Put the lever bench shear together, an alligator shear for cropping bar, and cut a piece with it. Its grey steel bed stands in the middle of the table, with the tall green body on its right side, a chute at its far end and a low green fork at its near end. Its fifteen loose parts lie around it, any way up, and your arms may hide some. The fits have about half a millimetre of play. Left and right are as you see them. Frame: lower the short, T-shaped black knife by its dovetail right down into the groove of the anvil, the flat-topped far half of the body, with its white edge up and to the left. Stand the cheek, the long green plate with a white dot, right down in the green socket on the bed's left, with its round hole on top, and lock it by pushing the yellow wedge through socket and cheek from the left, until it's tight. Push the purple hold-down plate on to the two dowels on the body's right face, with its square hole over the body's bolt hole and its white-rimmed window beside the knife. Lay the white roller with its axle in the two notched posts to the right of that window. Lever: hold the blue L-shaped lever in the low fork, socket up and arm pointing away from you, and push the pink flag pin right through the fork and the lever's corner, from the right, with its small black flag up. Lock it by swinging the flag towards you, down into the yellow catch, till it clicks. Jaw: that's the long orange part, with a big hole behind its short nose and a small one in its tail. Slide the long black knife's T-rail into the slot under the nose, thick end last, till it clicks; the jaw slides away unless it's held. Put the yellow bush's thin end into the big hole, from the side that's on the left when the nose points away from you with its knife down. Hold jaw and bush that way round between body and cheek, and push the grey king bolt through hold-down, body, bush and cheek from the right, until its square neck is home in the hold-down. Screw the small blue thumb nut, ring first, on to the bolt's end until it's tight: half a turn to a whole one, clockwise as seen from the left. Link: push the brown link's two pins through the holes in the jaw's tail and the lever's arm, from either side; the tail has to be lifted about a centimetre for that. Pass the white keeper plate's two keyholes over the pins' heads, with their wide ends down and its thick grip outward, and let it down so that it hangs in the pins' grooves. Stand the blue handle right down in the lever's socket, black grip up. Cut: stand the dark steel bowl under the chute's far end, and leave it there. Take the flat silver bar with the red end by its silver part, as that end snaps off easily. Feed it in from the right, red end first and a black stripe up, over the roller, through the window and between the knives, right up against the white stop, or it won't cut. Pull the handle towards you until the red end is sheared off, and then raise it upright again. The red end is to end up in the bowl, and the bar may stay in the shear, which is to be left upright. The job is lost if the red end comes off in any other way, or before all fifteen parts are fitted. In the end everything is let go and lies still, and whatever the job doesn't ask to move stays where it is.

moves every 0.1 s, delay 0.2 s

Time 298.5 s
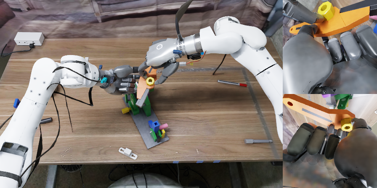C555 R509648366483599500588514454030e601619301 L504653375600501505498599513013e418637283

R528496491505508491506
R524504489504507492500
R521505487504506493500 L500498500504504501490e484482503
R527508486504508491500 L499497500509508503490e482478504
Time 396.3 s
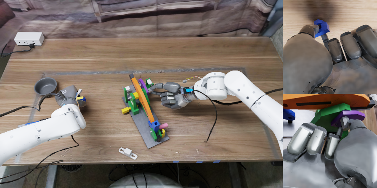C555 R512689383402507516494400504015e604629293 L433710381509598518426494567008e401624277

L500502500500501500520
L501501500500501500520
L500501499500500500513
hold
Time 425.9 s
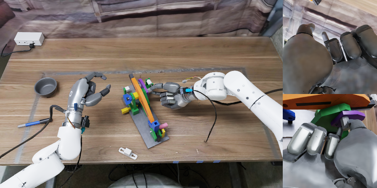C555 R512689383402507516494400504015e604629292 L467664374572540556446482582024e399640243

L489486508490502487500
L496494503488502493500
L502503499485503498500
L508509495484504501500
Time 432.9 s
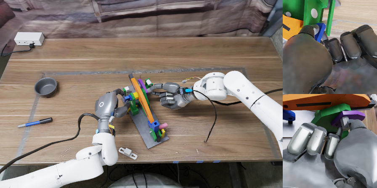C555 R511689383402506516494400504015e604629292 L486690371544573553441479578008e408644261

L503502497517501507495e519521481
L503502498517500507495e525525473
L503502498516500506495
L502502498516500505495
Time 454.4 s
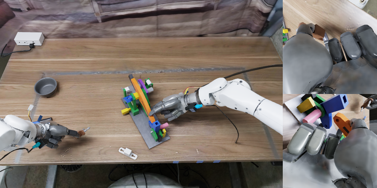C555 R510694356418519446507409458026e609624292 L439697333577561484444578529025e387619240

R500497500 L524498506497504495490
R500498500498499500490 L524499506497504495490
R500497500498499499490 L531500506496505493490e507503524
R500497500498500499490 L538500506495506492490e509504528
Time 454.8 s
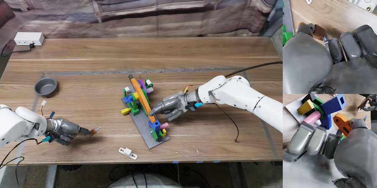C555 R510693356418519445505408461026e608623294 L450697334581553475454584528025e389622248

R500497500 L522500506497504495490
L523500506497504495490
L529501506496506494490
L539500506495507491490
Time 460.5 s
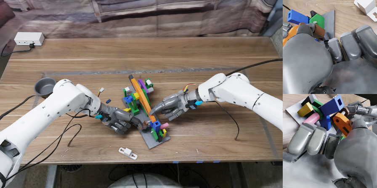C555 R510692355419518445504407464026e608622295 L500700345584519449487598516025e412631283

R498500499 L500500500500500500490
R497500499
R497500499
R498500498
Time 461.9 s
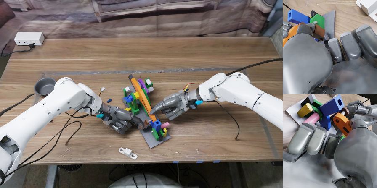C555 R511692356418518445504407464026e608622295 L501700345584519449486598514025e412629285

R497500498 L498499499
R498500498 L499499499
R498500498 L501499500
R498500498 L502500500
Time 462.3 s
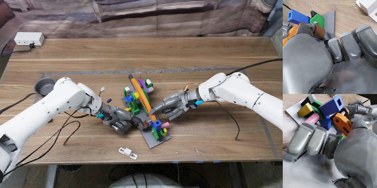C555 R511692356418518445504407464026e608622295 L501700345584520449486598515025e411628285

R498500499 L502500500e499495504
R498500499 L502500500e499494504
R498500498
R498500498 L500501500
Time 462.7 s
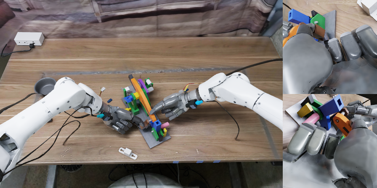C555 R511692356418518445504407464026e608622295 L502700346584519450486598515025e411628286

R498500499 L500501501
R498500499 L501500501
R498500498
R498500498 L500499501
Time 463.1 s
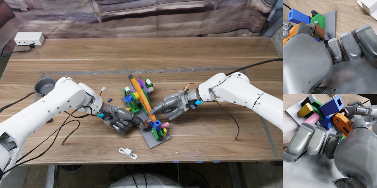C555 R511692356418518445504407464026e608622295 L502700346584519449486598515025e411627287

R498500499 L500499501
R498500499 L501499500
R498500498 L502500500e499495503
R498500498 L502500501e499494504
R498500499
R498500499
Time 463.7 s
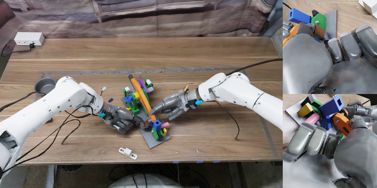C555 R511692356418518445504407464026e608622295 L502700346584519450486598514025e411626287

R498500498
R498500498
R498500499
R498500499
R498500499
R498500498
R498500498
R498500499
R498500499
R498500498
R498500498
R498500499
R498500499
R498500498
R498500498
R498500499
R498500499
R498500498
R498500499
R498500499
R498500498
R498500498 L500500500
R498500499
R498500499 L499500500
R498500499
R498500498
R498500498 L500500500
R498500499
R498500499
R498499499
R498499498499499499490
R498499498
R498499499
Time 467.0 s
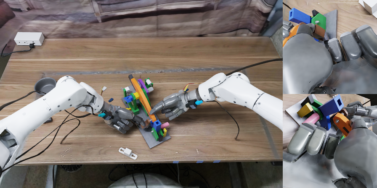C555 R511692356418518445503407464026e608621295 L502700346584519449486598514025e411625288

R498499499
R498498498499500500490 L499500500
R498499498 L499500499
R498499499
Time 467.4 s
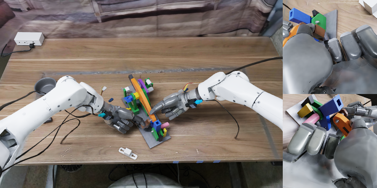C555 R511692356419519445503406465025e607621295 L502700346584519449486598514025e411625288

R498500499 L500501500
R499500499501500501490
hold
hold
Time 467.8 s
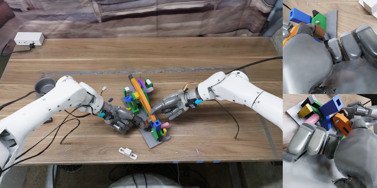C555 R511692356419518445502406465025e607621295 L502700346584519450486598515025e411625288

L501500500
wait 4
L500500500
L499500499
hold
hold
hold
L500500500
hold
L501500501
L502500501500502500490
L503500502
L504500502
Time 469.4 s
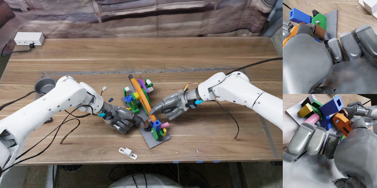C555 R511692356419518445503407465025e608621295 L502700346584519449486598515025e411625288

L500500500
hold
hold
hold
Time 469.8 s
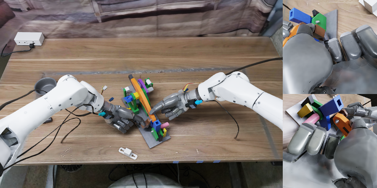C555 R511692356419518445503407464025e608621295 L503700347583519448486598515025e412625289

hold
L502500501
L503500501
L504500502
L505498502
R499499499 L500500500
R499499498
R499499498
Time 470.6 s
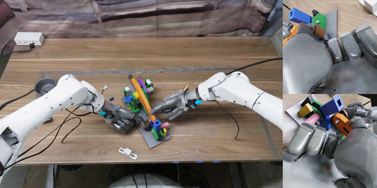C555 R511692356418519445503407464025e608621295 L503700347583519448486598514025e412625289

R499499499
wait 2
R499499499498499500490
R499498499497499499490 L500499500
R499498499
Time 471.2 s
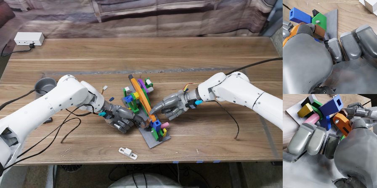C555 R511692356419519445503407464025e608621295 L503700347583519448486598515025e412625289

R499498499498500499490 L500499500501500501490
hold
hold
hold
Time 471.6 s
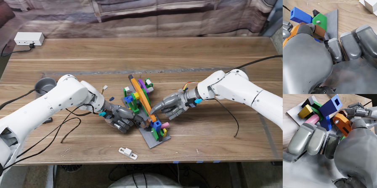C555 R511691356419519444501406466025e607621296 L503699347583520448486598515025e412625289

hold
hold
L500500500
L501500501
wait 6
L500499501
L500499500
L501499500
L501500500e499495503
L502500500e499494503
L501500500
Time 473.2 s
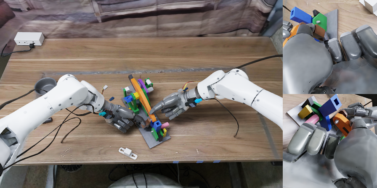C555 R511691356419519444501406467025e607620296 L503699347583520448486598515025e412624289

L500500500
L499500500
hold
hold
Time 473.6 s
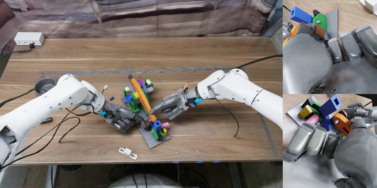C555 R511691356419519444501406467025e607620296 L503699347583521448486598516025e411623290

hold
L500500500
L501500501
L500500500
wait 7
R499500500499500501524
R499500500499500501524
R499500500500500500519
R505505503
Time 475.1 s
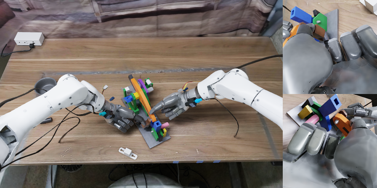C555 R510691355419517444503405468033e607620296 L503699347583521448486598516025e411623290

R507505502
R505504501
R503503501
R501502500
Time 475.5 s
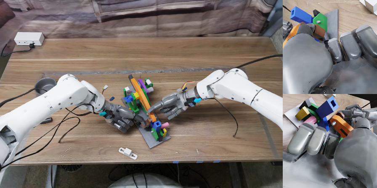C555 R510690355419517444502406467044e607620296 L503699347583521448486598516025e411623290

R501502500
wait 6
L501500500
hold
L501501501
hold
L501500501
hold
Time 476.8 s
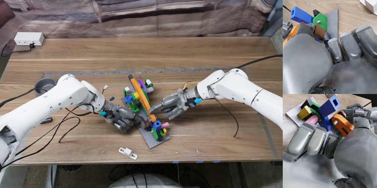C555 R510691356419518444502406467044e607620296 L503699347583520448486598515025e412623290

hold
L501499501
hold
L501499500
hold
L501500500
hold
hold
L500500500
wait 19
L501500500
L502500501
L502501501
L501501501
L500500501
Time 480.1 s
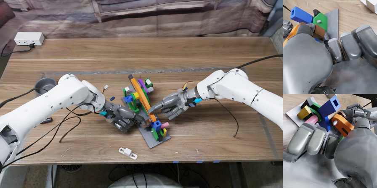C555 R510691356419518444502406467044e607620296 L504700347583520448486598515025e412623290

hold
L500499501
L501499501
L502499501
L502499500
L502499500
L502500500
L501500500
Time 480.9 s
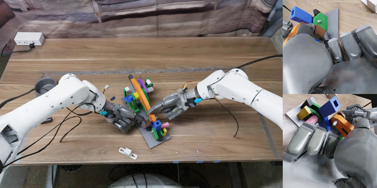C555 R510691356419518444502406467044e607620296 L504700347583521448485598515025e412623290

hold
L500500500
hold
hold
hold
hold
hold
hold
L501499500
L500500500
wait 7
L501500501
L503500501
L504500502
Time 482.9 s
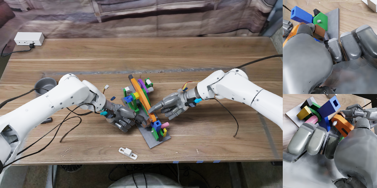C555 R510691356419518444502406467044e607620296 L504700347583521448486598516025e412623290

L500500500
L500500500
hold
hold
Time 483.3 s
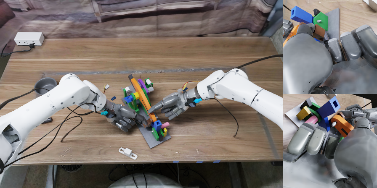C555 R510691356419518444502406467044e607620296 L504700348583520448486598515025e413623291

hold
L501500500500500499490
L501500501500500497490
L501500500500499497490
L501500499500497498490
L501499501499500500490
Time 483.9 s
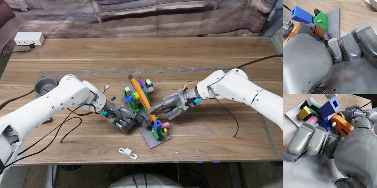C555 R510691356419518444502406467044e607620296 L505700348583519448487598516025e413624290

L500499502499504502490
L502499502500501500490
L503500500501497498490
L501500500500499499490
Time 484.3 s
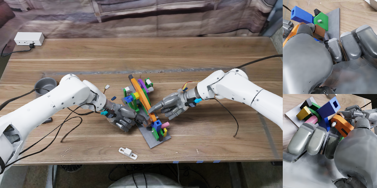C555 R510691356419518444502406467044e607620296 L505700348583519448488598515025e413624291

L500499501500502502490
L501499501500501501490
L502499501500499499490
hold
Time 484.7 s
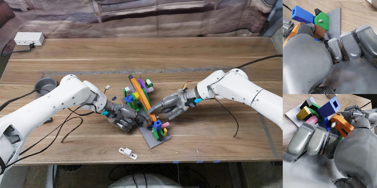C555 R510691356419518444502406467044e607620296 L505700348583519448487598515025e413624291

hold
hold
hold
hold
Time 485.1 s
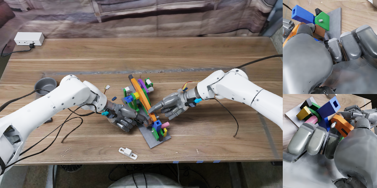C555 R510691356419518444502406467044e607620296 L506700348584518449488598515025e413624290

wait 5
R506499504
R512497507
R520495514
R526494518
R520482509505496499500
R511469498510492498500
